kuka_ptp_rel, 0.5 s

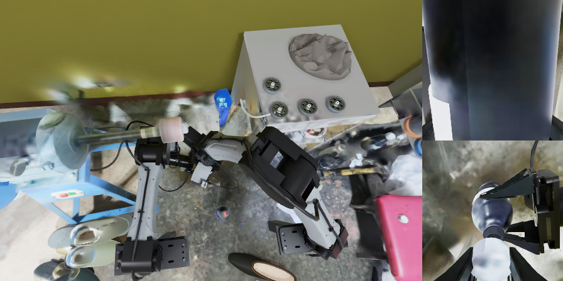R joints 45 140 82 -32 -3 -109, 279 55 233, -2 4 -100, 43 90 3, 27. L joints -5 188 108 -44 75 -55, 298 55 110, -23 -95 -22, 97 -23 -2, 67. Camera 121 80 1006, 31 -6 -95, -10 -99 3

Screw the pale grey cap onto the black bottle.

R: PTP_REL {A1 -0.39, A2 1.62, A3 3.32, A4 -2.62, A5 1.69, A6 0.36}
R: GRIP(0.0)
L: GRIP(27.0)
